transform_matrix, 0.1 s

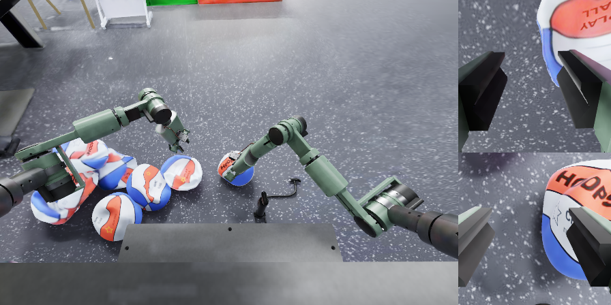R 561 -6 175, 21 38 -90, 87 -50 -1, 53. L 692 201 173, 20 -13 -97, -85 46 -24, 36. Base. Camera 107 2 927, 59 0 -81, 0 -100 0
right matrix: 0.456 0.866 0.207 0.561 0.778 -0.500 0.379 -0.006 0.432 -0.012 -0.902 0.175; gripper: 0.053
left matrix: -0.478 -0.855 0.203 0.692 -0.878 0.461 -0.128 0.201 0.016 -0.239 -0.971 0.173; gripper: 0.036
base: 0.000 0.000 0.000

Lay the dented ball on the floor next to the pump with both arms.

right matrix: 0.455 0.867 0.206 0.561 0.779 -0.499 0.379 -0.006 0.431 -0.012 -0.902 0.175; gripper: 0.054
left matrix: -0.477 -0.855 0.202 0.692 -0.879 0.460 -0.129 0.201 0.017 -0.239 -0.971 0.173; gripper: 0.037
base: -0.001 0.009 -0.002
